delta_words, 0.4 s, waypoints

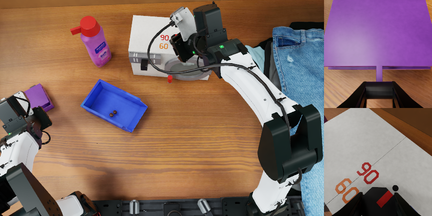R 41 708 462, -49 66 57, 76 0 65, 30. L -409 838 256, -32 81 49, 84 0 54, 24. Camera 894, 0 95 33, 100 0 0

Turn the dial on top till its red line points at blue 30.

R tipaway 0 close 7 L right 3 down 22 near 7 tipnear 2 cw 1 tipright 1 close 7
